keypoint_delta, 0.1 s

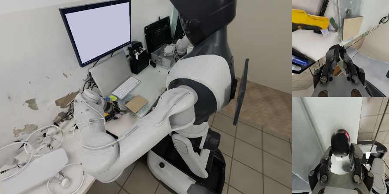R 372 726 1160, 10 98 19, 79 3 -61, 53. L -177 635 472, 38 82 43, 53 -58 62, 0. Camera 747, 1 74 68, 100 -1 0

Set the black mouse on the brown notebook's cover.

R500494499533502475468499525 L500500500
